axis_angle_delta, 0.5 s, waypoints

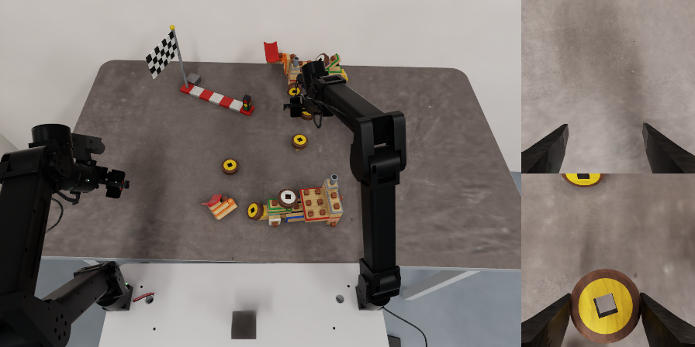R 550 -192 75, 50 1 -87, 3 -100 0, 52. L 231 322 173, 41 -9 -91, -20 -98 1, 56. Camera -142 -32 836, 52 -1 -86, 0 -100 1

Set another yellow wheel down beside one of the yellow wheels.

right position: -12.6 12.6 -0.9; rotation: 0.39 0.90 -0.20 1.2; gripper: 1.1
left position: 0.0 0.0 0.0; gripper: 5.6
